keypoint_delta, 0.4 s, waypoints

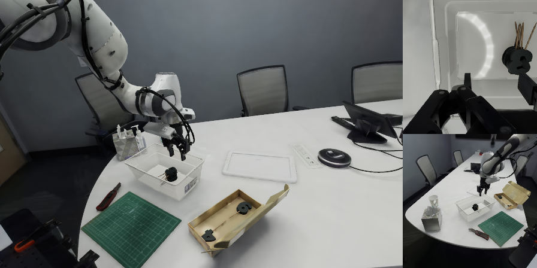R -145 475 734, -3 100 -2, -81 -1 58, 61. Camera 631, -4 46 89, 100 9 0

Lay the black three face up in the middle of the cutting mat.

R444542543512499506501500505
